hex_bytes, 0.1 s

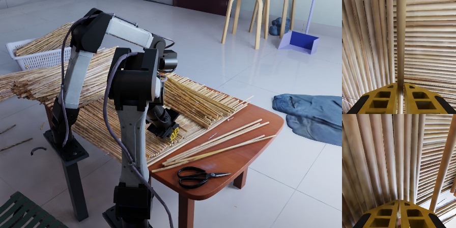R 3 643 883, 38 86 34, 62 -51 60, 0. L -98 623 1055, -15 98 -12, 71 19 68, 6. Camera 671, 0 53 85, 100 0 0

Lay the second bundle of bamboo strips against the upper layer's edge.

800800800800800800FFF7FF7F9825800800800FDA
